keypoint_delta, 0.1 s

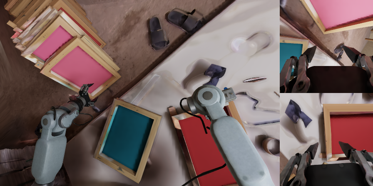R 74 790 68, 6 100 0, 29 -1 -96, 70. L -508 718 178, 4 81 58, 2 -59 81, 85. Camera 951, -31 93 19, 95 31 0

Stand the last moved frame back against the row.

R500500500498500504501500495 L517509489518512493506507475
